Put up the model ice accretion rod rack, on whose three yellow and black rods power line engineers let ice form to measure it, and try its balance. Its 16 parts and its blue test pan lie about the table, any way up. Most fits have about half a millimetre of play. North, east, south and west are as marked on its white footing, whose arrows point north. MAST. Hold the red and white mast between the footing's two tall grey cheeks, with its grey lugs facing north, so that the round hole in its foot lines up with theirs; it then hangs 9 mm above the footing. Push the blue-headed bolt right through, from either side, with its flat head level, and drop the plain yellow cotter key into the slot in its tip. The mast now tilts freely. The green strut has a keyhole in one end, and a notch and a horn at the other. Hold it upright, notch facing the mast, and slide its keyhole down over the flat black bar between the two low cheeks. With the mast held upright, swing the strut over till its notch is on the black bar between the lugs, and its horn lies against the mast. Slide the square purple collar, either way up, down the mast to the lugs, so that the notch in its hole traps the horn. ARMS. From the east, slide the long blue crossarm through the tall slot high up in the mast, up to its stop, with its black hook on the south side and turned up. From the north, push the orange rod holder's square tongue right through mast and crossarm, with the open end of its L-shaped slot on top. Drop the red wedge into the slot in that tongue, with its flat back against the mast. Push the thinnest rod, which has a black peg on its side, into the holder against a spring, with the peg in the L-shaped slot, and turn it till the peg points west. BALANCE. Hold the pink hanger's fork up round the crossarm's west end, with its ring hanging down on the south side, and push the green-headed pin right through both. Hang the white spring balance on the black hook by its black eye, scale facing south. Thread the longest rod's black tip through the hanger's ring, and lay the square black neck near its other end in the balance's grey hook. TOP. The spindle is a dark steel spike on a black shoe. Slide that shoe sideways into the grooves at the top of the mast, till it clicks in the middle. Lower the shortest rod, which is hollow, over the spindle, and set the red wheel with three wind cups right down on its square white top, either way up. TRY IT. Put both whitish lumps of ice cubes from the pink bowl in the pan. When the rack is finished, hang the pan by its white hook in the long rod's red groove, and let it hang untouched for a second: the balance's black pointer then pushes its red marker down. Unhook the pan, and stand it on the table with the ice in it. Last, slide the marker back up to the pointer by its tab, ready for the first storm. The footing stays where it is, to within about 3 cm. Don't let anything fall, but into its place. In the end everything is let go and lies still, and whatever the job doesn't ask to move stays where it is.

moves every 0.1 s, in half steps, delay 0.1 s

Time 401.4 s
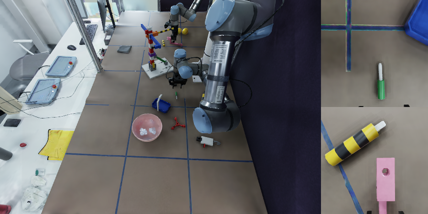C554 R530745640504600497544501590041 L525735464500600500400500500057

R502518496
R502516496
R502514496
R500512496
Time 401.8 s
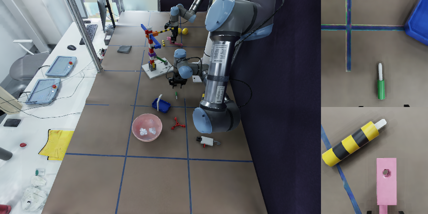C554 R530747640504600497544501590041 L525735464500600500400500500057

R500510496
R500510496
R500510496
R502510496
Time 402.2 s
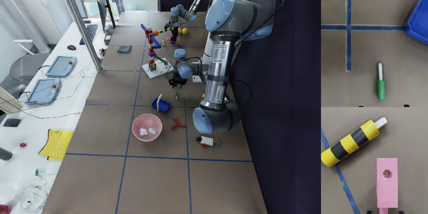C554 R530748640504600497544501590041 L525735464500600500400500500057

R502510496
R502508496
R500508496
R500508496
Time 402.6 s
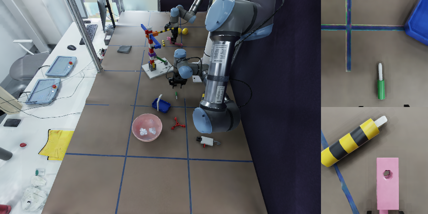C554 R530749640504600497544501590041 L525735464500600500400500500057

R500508496
R500510496
R502510496
R502508496
